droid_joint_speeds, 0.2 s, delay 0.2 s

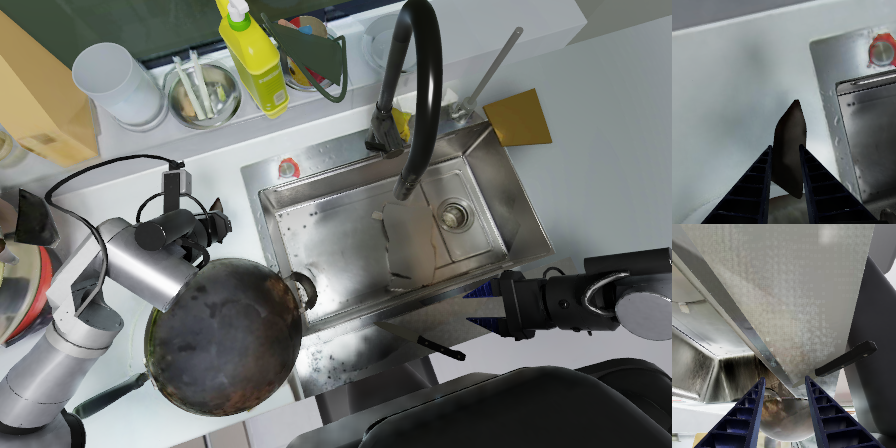R joints 53 -58 -25 -143 -94 62 16, 112 -234 246, 13 52 -85, -97 23 0, 41. L joints -49 66 -40 -114 57 76 45, 449 217 276, 45 -10 -89, -20 -98 1, 29. Camera 217 22 937, 21 -7 -97, -32 -95 0

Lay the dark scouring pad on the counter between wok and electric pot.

[0.56, 0.50, -0.01, -0.15, 0.06, -0.14, -0.24, 0.59, 0.10, -0.18, 0.19, 0.34, -0.20, 0.22, -0.28, 0.79]
